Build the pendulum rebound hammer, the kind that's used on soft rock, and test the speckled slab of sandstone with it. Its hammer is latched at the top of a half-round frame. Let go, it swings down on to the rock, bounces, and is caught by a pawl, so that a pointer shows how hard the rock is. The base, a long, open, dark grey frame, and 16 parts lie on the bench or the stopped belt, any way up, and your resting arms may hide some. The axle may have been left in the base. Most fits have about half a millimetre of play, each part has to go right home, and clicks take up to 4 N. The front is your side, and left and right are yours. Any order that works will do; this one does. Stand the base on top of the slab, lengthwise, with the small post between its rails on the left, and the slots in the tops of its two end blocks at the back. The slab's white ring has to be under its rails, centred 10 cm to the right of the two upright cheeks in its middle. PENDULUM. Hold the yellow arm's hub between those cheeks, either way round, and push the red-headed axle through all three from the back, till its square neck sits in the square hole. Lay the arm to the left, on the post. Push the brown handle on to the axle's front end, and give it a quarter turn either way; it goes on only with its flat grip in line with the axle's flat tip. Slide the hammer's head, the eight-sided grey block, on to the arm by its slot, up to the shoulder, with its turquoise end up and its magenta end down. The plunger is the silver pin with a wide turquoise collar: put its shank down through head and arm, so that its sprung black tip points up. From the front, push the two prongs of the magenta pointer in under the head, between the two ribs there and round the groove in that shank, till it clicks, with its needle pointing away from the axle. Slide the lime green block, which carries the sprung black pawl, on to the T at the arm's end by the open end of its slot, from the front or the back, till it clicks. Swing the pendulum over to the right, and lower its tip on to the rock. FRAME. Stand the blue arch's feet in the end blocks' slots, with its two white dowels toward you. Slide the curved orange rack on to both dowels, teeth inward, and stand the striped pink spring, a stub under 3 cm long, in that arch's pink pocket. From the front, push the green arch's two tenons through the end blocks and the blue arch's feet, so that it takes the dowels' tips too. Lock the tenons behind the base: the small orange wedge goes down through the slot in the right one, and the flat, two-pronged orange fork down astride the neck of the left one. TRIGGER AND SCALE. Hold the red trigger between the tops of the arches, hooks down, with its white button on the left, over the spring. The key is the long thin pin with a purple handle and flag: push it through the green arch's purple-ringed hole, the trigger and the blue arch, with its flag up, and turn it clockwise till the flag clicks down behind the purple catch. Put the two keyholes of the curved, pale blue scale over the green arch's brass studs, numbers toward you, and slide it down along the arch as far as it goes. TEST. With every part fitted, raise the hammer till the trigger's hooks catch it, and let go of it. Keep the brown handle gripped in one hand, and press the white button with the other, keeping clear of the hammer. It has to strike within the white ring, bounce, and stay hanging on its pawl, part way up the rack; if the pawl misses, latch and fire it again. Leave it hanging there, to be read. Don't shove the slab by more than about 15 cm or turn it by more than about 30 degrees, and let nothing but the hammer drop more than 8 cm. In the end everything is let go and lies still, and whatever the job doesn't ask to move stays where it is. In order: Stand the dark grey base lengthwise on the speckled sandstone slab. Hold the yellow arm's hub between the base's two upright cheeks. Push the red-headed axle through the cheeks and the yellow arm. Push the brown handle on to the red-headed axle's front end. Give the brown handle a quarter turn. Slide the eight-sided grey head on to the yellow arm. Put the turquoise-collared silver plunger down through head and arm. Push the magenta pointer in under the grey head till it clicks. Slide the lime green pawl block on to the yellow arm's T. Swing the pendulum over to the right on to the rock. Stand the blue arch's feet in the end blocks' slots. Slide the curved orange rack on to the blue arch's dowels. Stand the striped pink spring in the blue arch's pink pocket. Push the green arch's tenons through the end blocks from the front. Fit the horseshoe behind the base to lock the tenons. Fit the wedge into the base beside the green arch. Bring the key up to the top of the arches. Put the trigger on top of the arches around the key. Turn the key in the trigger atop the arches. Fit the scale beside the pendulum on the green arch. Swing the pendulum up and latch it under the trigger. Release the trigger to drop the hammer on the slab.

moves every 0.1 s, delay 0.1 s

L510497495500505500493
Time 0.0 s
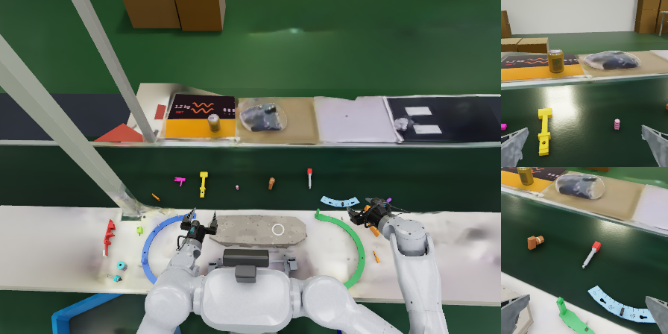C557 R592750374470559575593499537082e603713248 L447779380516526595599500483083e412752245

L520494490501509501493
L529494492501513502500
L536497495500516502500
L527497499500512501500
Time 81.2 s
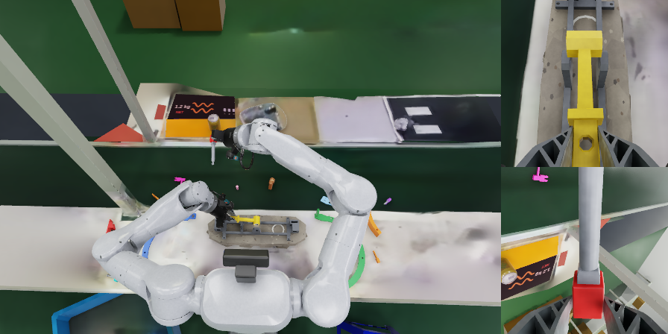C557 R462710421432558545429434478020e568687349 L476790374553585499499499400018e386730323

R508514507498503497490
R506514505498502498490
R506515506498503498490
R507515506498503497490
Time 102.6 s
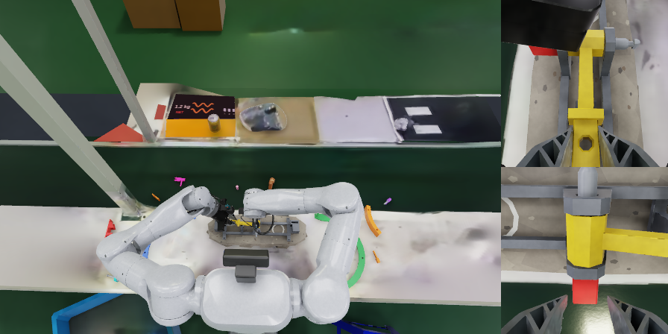C557 R499799383500597525400500503028e567704351 L476800374553585498498499400018e388733322

R501494500
R500494499
R500494499
R500495500
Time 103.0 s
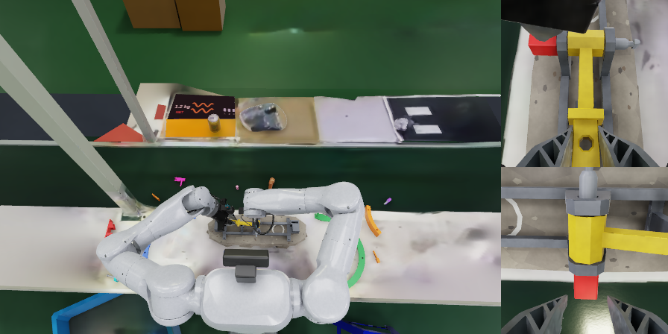C557 R499797383500597525400500503028e567703351 L476800374553585498498499400018e388733322

R501497500
R501498500
hold
hold
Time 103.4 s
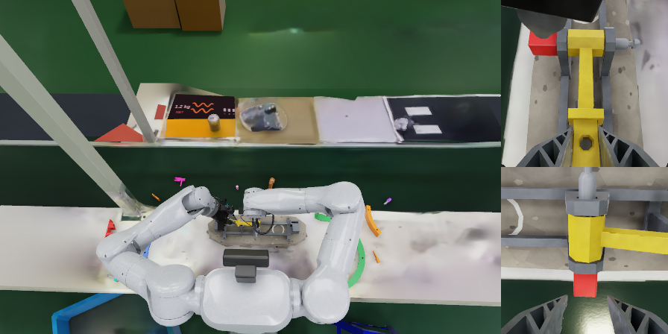C557 R499796383500597525400500503028e567703351 L476800374553585498498499400018e388733322

L500501500
L500501500500501499490
L500501500500501499514
L500501500500500499508
L500501499500500500505
L499503498
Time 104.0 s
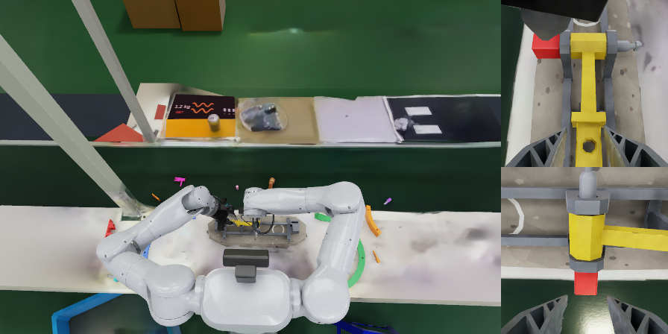C557 R499796383500597525400500503028e568702351 L477800375554584499497500400026e388733322

L499502498
L500501498
L500501499
L495494499
L490486500
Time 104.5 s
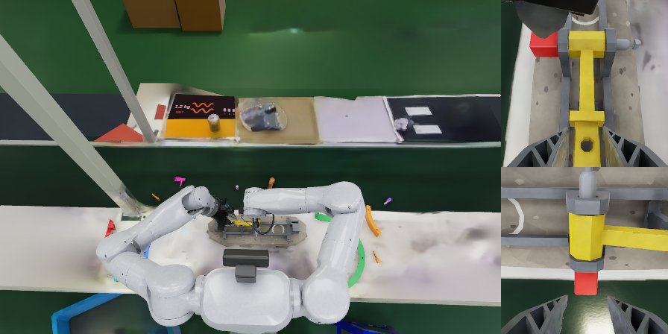C557 R499796383500597525400500503028e568702351 L476800374554584498497499400025e387732322

L488480502
L488479503
L493487502
L497495503
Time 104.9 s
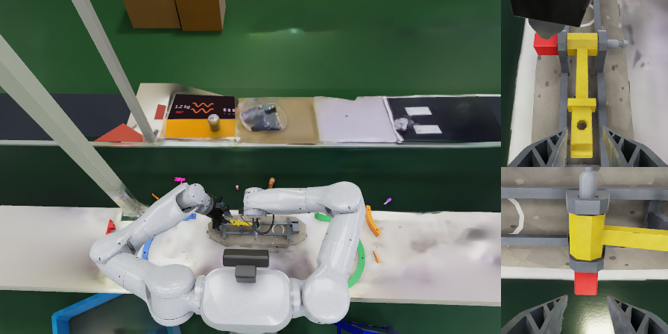C557 R499796383500597525400500503028e568702351 L472793374554584498497500400025e385730320

hold
hold
R503499506501501500500
R505497511502502500500
R506497515503503499500
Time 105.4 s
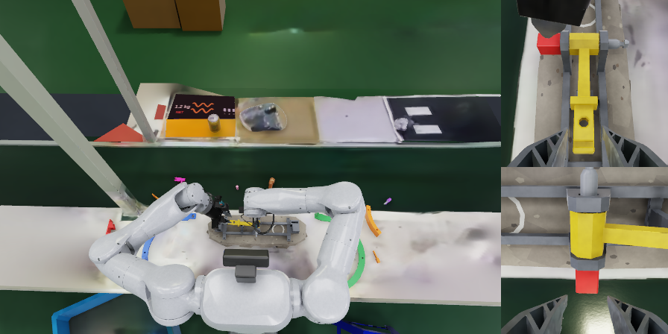C557 R500796385501596526400500504028e568702351 L472793374554584498497500400025e385729320

R506497515503503499500
R504498511502502500500
R504500511502502500518
R506502513502502499518
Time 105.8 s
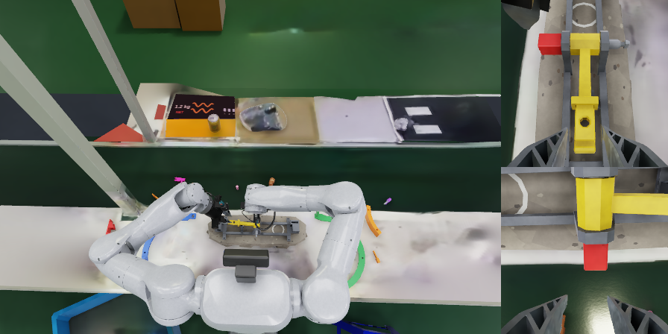C557 R502795389502596529400500507034e568702351 L472793375554584498497500400025e385729320

R507503514502502499511
R506505514502502499500
R505505513
R505505513501502499500
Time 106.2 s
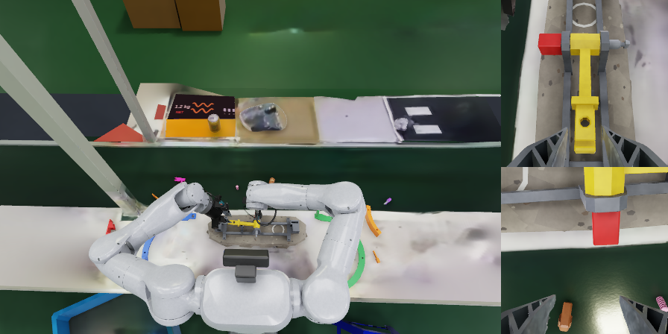C557 R504795395504595532401500511045e568702351 L472793375554584498497500400025e385729320

R505505513502502499500
R505505513502502499500
R505505512501502500500
R505505513501502500500
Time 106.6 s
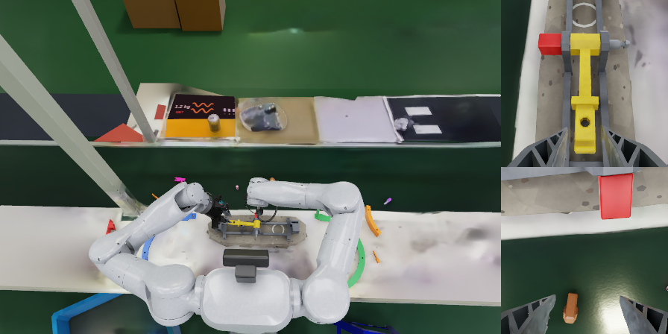C557 R506796401505594534401500514045e567703351 L472793375554584498497500400025e385729320

R505506513502502499500
R505506513
R505505512501501499500
R506505513502502499500
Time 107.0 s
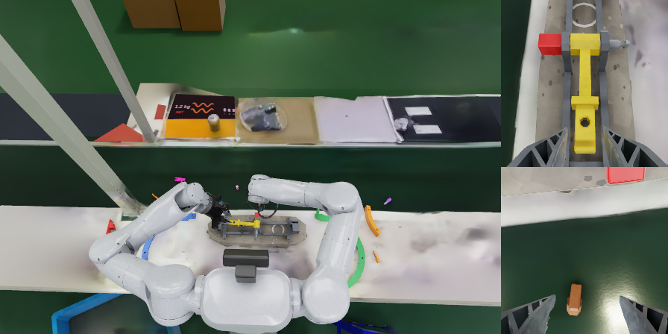C557 R509798406507593536401501517045e566704352 L472793375554584498497500400025e385729320

R505505513502502499500
R505505512502502500500
R504505513502502500500
R505506513
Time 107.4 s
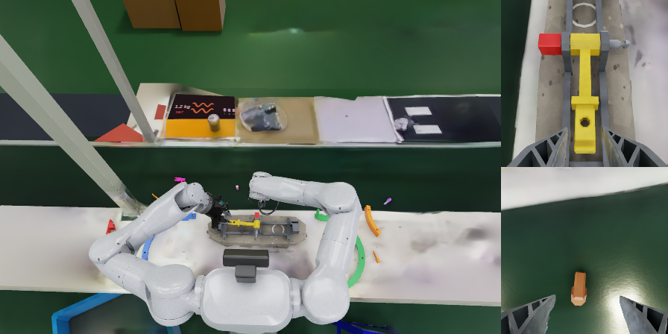C557 R511799412508592539402500520045e565705352 L472793375554584498497500400025e385729320

R505506513501502499500
R505505513502502499500
R504505512
R504505510502501499500
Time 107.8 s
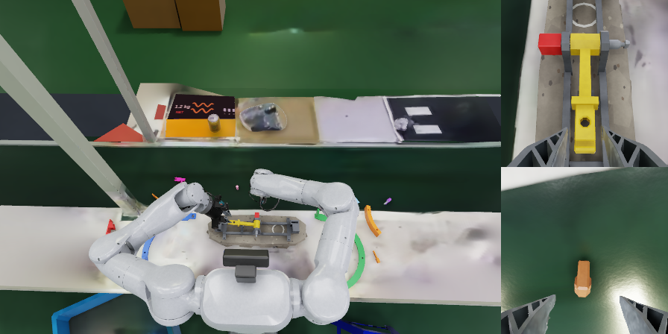C557 R513800417510591541403500522045e563707353 L472793375554584498497500400025e385729320

R504505509
R503505508501501500500
R504504508
R503504506501501499500
